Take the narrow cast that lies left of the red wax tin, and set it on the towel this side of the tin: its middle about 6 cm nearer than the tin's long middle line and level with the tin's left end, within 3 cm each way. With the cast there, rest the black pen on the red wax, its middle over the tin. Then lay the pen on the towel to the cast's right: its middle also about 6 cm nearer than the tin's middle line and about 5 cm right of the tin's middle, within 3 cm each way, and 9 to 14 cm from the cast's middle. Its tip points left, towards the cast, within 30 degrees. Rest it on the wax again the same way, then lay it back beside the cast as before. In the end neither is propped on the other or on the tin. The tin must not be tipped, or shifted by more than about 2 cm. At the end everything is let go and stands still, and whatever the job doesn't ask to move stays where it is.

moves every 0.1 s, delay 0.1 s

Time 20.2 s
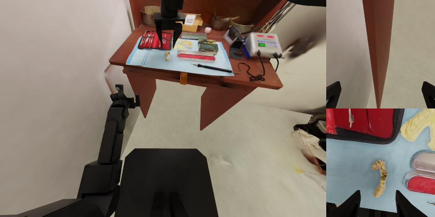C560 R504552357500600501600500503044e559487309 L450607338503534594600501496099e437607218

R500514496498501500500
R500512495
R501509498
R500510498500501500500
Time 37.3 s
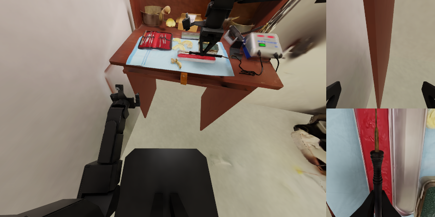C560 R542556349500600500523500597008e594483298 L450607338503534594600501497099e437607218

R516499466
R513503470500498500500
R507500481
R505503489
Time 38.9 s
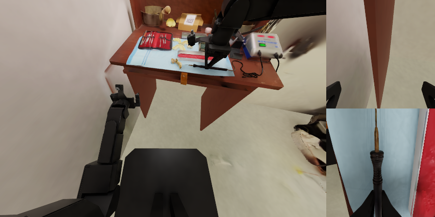C560 R546562336501600500521500598013e604485293 L450607338503534594600501496099e437607218

R504500498500501501514
R502500498
hold
hold
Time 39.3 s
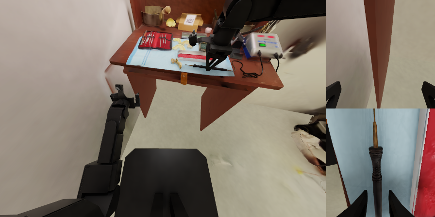C560 R547562336500600500521500598026e605485293 L450607338503534594600501496099e437607218

hold
hold
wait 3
R500500500500500500479
R501500500500500500479
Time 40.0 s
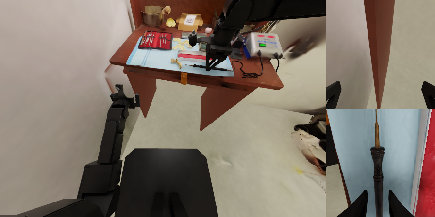C560 R547562336500600500522500598021e605485292 L450607338503534594600501496099e437607218

R500500500500500500491
hold
hold
hold
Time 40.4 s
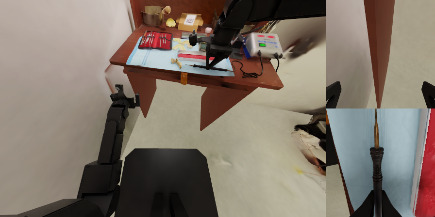C560 R547562336500600500522500598009e605485292 L450607338503534594600501496099e437607218

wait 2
R500492500
R500485500
R496476509
R494469520
R491476533504502501500
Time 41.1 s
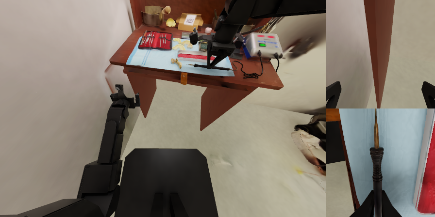C560 R548558336500600497521503598009e603484293 L450607338503534594600501496099e437607218

R486486536503502500500
R486494530
R490496521
R493503516
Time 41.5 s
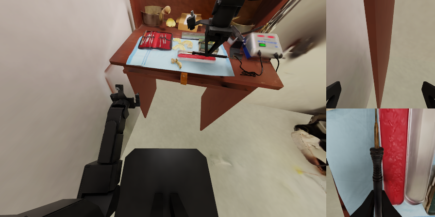C560 R545554346500600500522500598009e598483295 L450607338503534594600501496099e437607218

R493504514e485499507
R491505513e483499508
R494504511
R495502510
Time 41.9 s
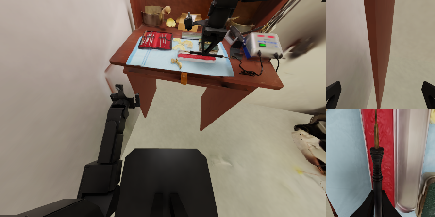C560 R543556350500600500522500597009e595484298 L450607338503534594600501496099e437607218

R496506507
R496508503
R497509502
R498508502
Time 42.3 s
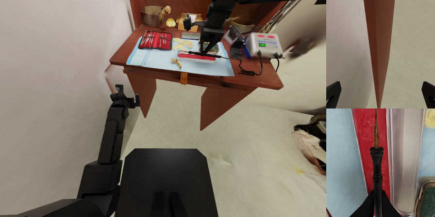C560 R543558351499600500523500597009e594485299 L450607338503534594600501496099e437607218

R498505502
R497502502
R497501502501500499520
R497501502501500499520
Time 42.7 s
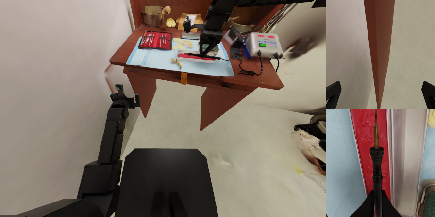C560 R543559351499600500523500597014e593485299 L450607338503534594600501496099e437607218

R497501501500500499513
R497500501
R498499501
R500499502
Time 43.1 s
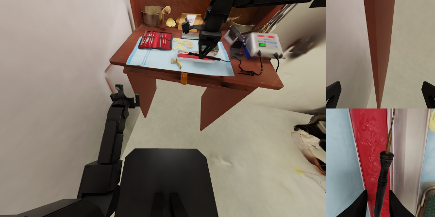C560 R542559351500600500522500597027e593485300 L450607338503534594600501496099e437607218

R501499502
hold
hold
hold
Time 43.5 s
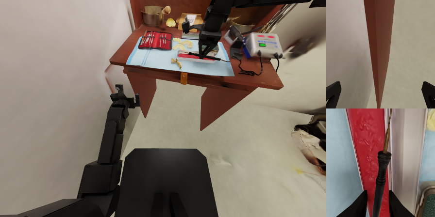C560 R542559352500600500523500597027e592485300 L450607338503534594600501496099e437607218

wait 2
R500500500500500500479
R500500500500500500479
R500500500500500500491
hold
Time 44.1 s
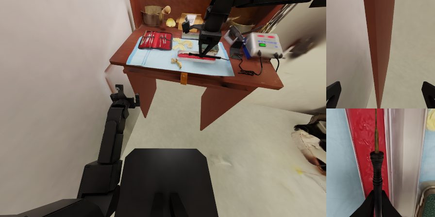C560 R542559352500600500523500597009e592485300 L450607338503534594600501496099e437607218

hold
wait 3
R500493498
R500485497
R505483486
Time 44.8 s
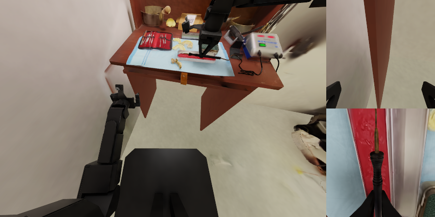C560 R542558351500600499524501597009e594484299 L450607338503534594600501496099e437607218

R508484475
R512494464500497500500
R516502466
R514504471
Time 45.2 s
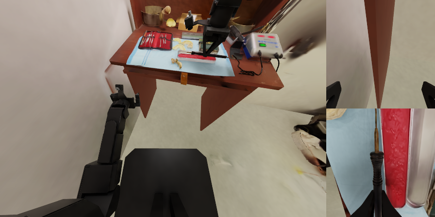C560 R543554343500600500523500597009e597481295 L450607338503534594600501496099e437607218

R509501481
R506504490
R506509495
R507512494
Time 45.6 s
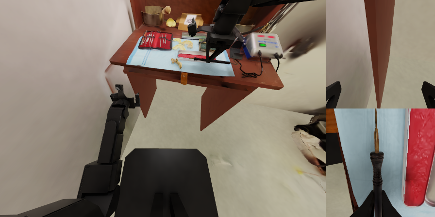C560 R545556337500600501522499598009e602481292 L450607338503534594600501496099e437607218

R507511494
R507512494
R506512495e510513499
R506512495e511513499
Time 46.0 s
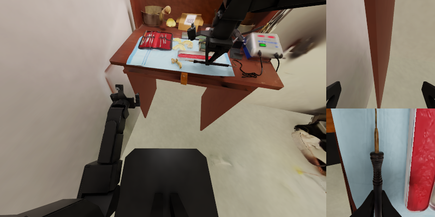C560 R546559337502600501522499598009e602482293 L450607338503534594600501496099e437607218

R504511496
R503506497
R503502498
R503501497
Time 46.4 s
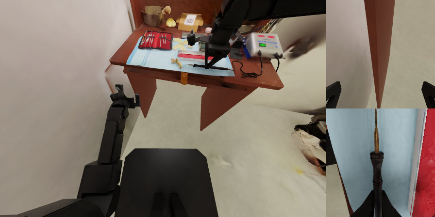C560 R546562336501600500522500598009e603484293 L450607338503534594600501496099e437607218

R503501497500499502520
R503501497500499502520
R504501498500500501513
R503501498
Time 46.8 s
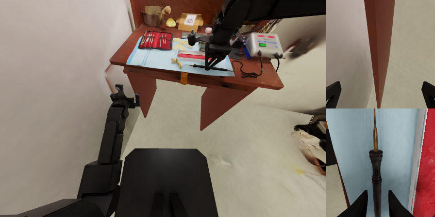C560 R547562336500600500522500598027e604485293 L450607338503534594600501496099e437607218

hold
hold
hold
hold
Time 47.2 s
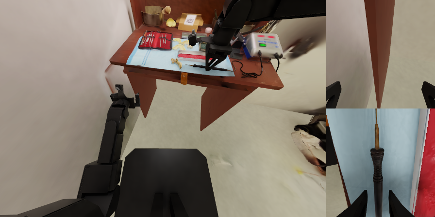C560 R547562336500600500522500598027e604485292 L450607338503534594600501496099e437607218

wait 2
R500490500
R500479500
R494465500501501501505
R489453502503501501505
R476449500503500501516
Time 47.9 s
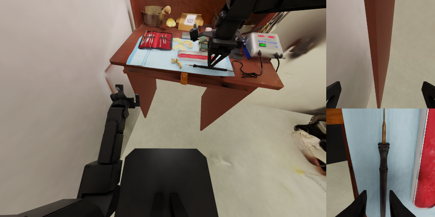C560 R546553334500600498522502598030e603481291 L450607338503534594600501496099e437607218

R466452497502499500514
R459458495502497499517e465463499
R459461495502498499511e463462497
R471469498503500497512
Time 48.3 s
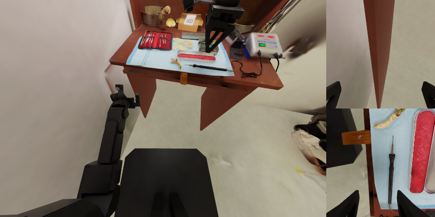C560 R533537331498600498521502598052e598471289 L450607338503534594600501496099e437607218

R478477500502500499508
R487487500
R492490503e488489497
R494492503e490490497
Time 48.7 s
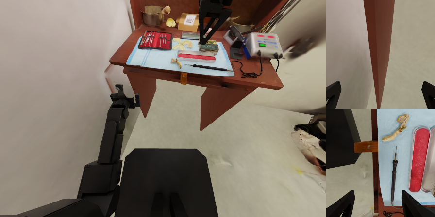C560 R528532330498600499521502598059e592466288 L450607338503534594600501496099e437607218

R496494503
R496497502
R497498502
R497498502
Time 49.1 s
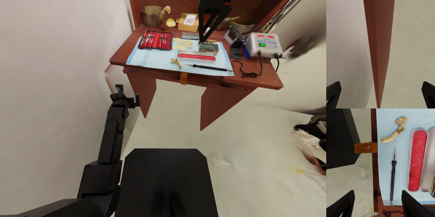C560 R528532330499600499521501598059e591465288 L450607338503534594600501496099e437607218

R499498502
hold
hold
hold
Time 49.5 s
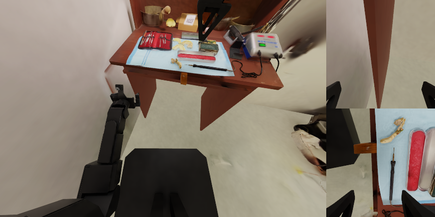C560 R528531331500600500521500598059e590464288 L450607338503534594600501496099e437607218

hold
hold
hold
hold
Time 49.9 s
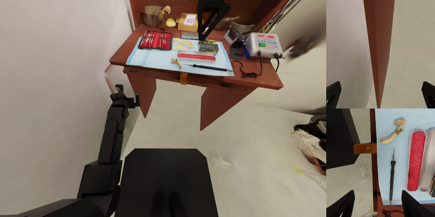C560 R528531331500600500521500598059e590464288 L450607338503534594600501496099e437607218

hold
hold
hold
hold
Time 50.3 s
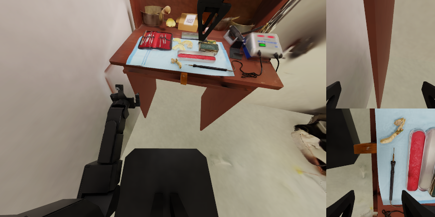C560 R528531331500600500521500598059e590464288 L450607338503534594600501496099e437607218

hold
hold
hold
hold
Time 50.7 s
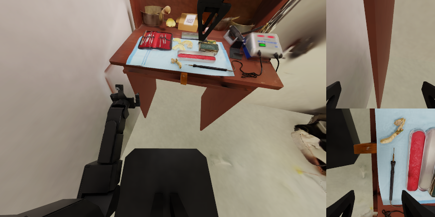C560 R528531331500600500521500598059e590464288 L450607338503534594600501496099e437607218

done
